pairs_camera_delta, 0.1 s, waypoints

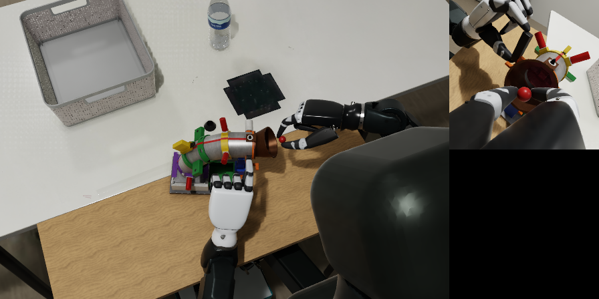R 121 -19 1046, -84 50 20, -52 -86 -2, 12, tips -22 58 215, -15 88 209, -21 60 145, -42 70 137, -64 81 133. L 49 33 1023, 42 -83 37, 1 -40 -91, 53, tips 23 78 187, 16 151 183, 26 99 132, 45 106 120, 66 117 112. Camera 1107, 0 -48 -88

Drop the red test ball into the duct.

R: position x=-8 y=+2 z=+8 rotation rx=+0.2 ry=-0.1 rz=-0.1 grip=-12 thumb thumb_x=+0 thumb_y=-1 thumb_z=+0 index index_x=+0 index_y=+0 index_z=+0 | L: position x=+0 y=+0 z=+0 rotation rx=-0.3 ry=+0.2 rz=-0.2 grip=-48 thumb thumb_x=+0 thumb_y=+0 thumb_z=+0
